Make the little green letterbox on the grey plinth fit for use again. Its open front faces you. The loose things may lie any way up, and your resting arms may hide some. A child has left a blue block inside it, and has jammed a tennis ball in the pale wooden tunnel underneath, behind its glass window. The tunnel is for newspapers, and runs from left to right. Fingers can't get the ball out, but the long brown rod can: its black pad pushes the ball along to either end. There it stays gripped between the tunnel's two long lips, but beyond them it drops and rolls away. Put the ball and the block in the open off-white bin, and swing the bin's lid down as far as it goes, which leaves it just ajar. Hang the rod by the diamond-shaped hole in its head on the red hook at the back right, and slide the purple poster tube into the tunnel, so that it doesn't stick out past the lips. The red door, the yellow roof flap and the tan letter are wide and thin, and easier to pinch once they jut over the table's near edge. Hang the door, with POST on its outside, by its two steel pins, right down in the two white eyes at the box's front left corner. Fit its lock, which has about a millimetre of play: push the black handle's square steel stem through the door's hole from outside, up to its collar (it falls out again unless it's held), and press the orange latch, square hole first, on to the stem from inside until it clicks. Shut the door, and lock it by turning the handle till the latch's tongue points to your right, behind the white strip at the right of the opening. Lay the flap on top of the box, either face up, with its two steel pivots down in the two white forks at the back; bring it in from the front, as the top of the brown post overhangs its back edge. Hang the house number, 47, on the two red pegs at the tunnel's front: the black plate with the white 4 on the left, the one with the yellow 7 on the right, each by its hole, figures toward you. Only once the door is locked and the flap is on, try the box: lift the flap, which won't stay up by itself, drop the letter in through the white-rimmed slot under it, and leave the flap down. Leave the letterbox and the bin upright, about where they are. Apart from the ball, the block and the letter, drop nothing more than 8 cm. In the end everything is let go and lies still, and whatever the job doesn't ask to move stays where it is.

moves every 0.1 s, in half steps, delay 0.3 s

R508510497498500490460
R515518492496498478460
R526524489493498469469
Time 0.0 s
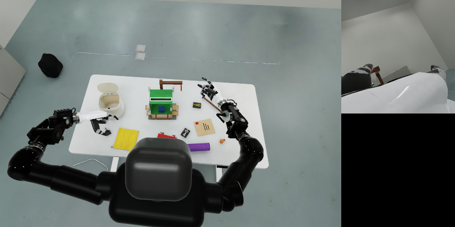C562 R539731427425456548527547584093e585711314 L418738356567556451554509584091e366676294

R531528487493498464485
R532530486493496464495
R533528484493496464500
R533528484493498464500
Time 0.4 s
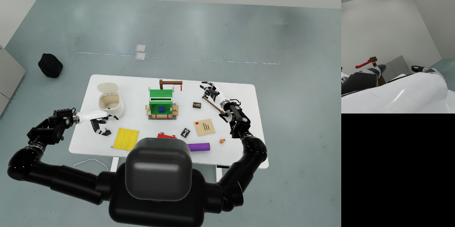C562 R542736425418471549534545583040e587708313 L418738356567556451554509584091e366676294

R533528484493498464500
R533530484493496464500
R533530484493496464500
R533528484493498464500
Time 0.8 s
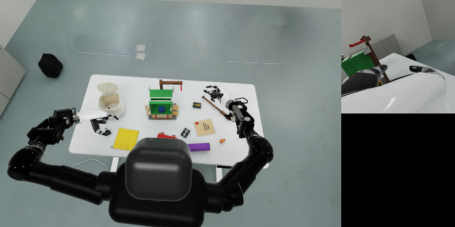C562 R549743421412498548543539581037e591703311 L418738356567556451554509584091e366676294

R532528483493498464500
R533530482491496465500
R533530482491496465500
R533530482493496464500
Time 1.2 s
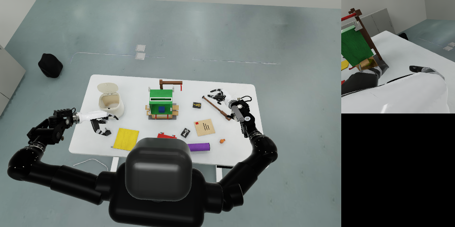C562 R556751418414525545551531580037e592698311 L418738356567556451554509584091e366676294

R530530482493496464500
R532530480490496464500
R532528480490494464500
R530528482493494464500
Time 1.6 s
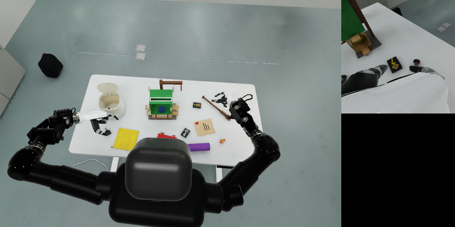C562 R564758414423550540556521580037e593694311 L418738356567556451554509584091e366676294

R527530479491494465500
R525530479491494465500
R526528480491494465500
R520526481492494468500
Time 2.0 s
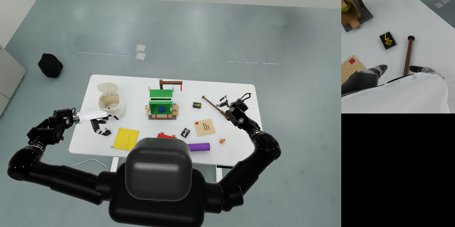C562 R572764409439571534558511581037e592691312 L418738356567556451554509584091e366676294

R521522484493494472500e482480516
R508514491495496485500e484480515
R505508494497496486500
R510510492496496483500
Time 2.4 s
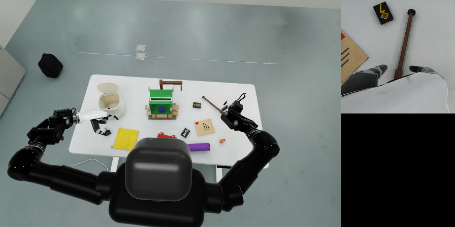C562 R578770405458586527557502582037e590690314 L418738356567556451554509584091e366676294

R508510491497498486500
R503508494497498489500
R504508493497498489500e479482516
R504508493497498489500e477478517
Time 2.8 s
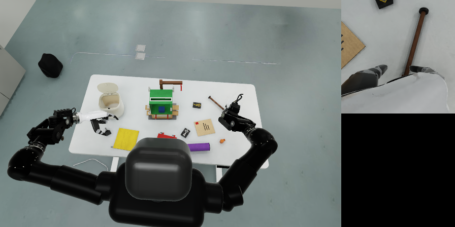C562 R581773403467591524555498583037e587687316 L418738356567556451554509584091e366676294

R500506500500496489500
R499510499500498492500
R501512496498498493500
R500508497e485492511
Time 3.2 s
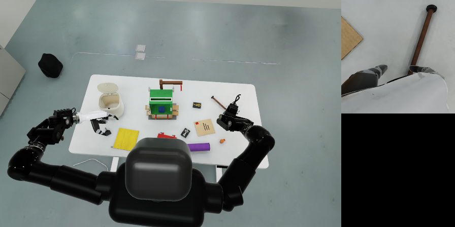C562 R583774402475594522554495584037e584685319 L418738356567556451554509584091e366676294

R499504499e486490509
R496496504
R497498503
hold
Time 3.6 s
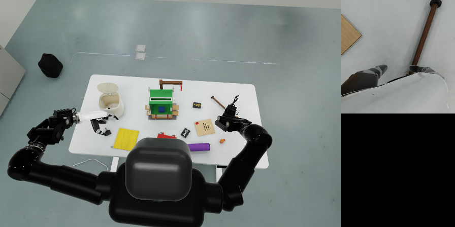C562 R583776401478595521554494584037e583685320 L418738356567556451554509584091e366676294

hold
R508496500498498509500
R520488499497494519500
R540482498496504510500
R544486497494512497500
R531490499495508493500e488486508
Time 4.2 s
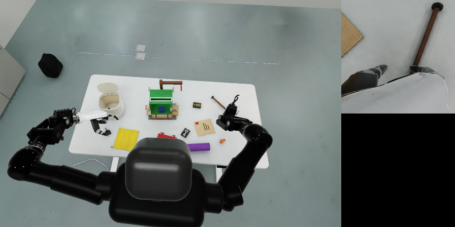C562 R583776401473595519551498586037e583684320 L418738356567556451554509584091e366676294

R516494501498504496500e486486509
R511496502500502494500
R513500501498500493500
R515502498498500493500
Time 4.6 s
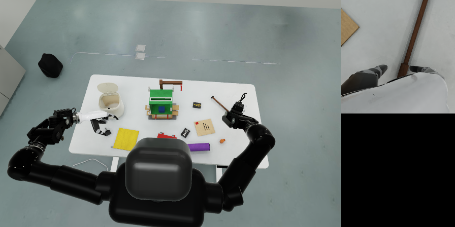C562 R590774400474595517556501583037e584682319 L418738356567556451554509584091e366676294

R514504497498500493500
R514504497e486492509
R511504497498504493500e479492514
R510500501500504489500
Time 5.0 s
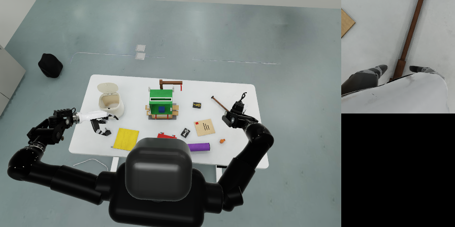C562 R593773400478596516556499583037e582681320 L418738356567556451554509584091e366676294

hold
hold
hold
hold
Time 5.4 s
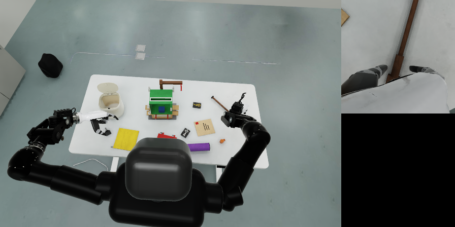C562 R595774400483597516558497582037e580680321 L418738356567556451554509584091e366676294

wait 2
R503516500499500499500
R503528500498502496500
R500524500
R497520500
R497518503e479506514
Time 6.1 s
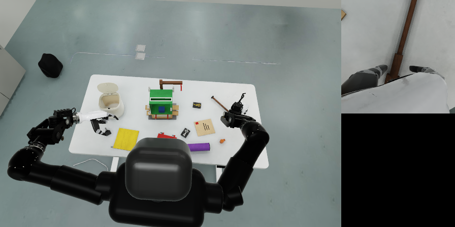C562 R596776400485598516558496581037e579682322 L418738356567556451554509584091e366676294

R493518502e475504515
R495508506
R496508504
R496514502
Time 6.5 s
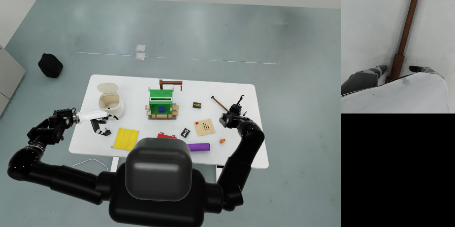C562 R596781400486598515559496581037e576685324 L418738356567556451554509584091e366676294

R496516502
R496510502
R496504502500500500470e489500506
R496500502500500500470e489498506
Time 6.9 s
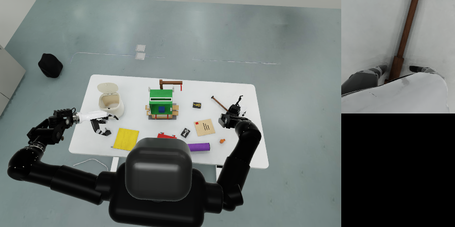C562 R596783400486598515559496581037e574686325 L418738356567556451554509584091e366676294

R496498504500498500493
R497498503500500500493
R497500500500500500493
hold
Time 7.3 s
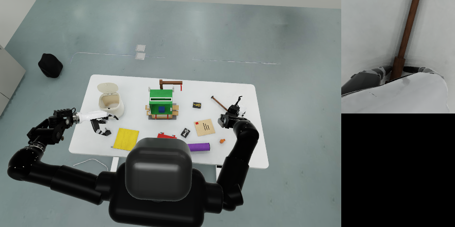C562 R595784400487598515559496581017e573687326 L418738356567556451554509584091e366676294

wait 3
R497476500
R494452500499498501490
R473458505496486507490
R449476508493476513490
